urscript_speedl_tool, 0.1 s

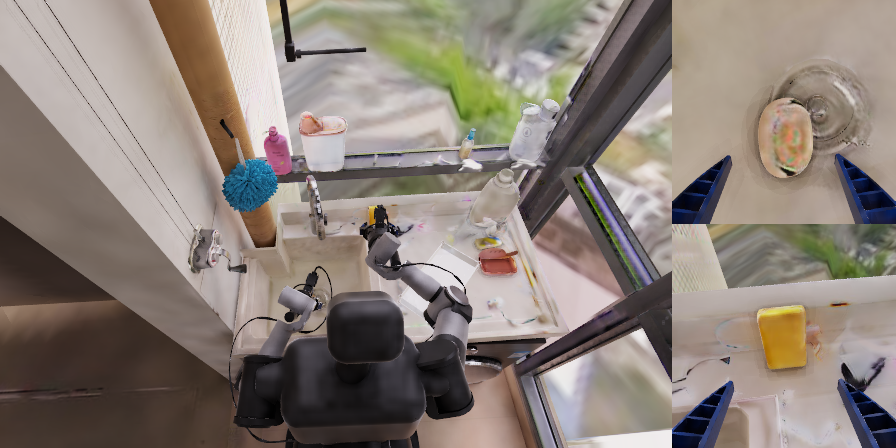R 133 1187 803, 4 58 81, 100 -1 -5, 83. L -162 1397 570, 1 92 40, 95 12 -29, 82. Camera 1293, -2 83 56, 100 3 0

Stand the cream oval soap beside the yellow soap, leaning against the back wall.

speedl(in_tool([-0.001, 0.003, -0.001, 0.00, 0.00, 0.00]), a=5) # right
rq_move(45) # right
speedl(in_tool([-0.003, 0.027, 0.106, -0.03, 0.02, -0.04]), a=5) # left
rq_move(55) # left
